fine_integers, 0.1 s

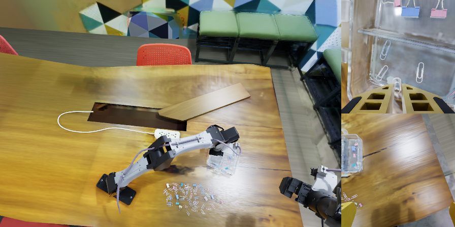R 276 -354 311, 46 1 -89, 0 -100 -1, 94. L 409 -73 47, 23 -19 -95, -96 -20 -19, 6. Camera -1 6 968, 46 23 -86, 45 -89 0
27552,-35383,31094,-30426,92,-7348,9389,40890,-7284,4726,-23881,19827,-4812,623

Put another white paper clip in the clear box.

27552,-35381,31094,-30408,69,-7373,9400,40423,-7948,3514,-24132,19927,-4548,0
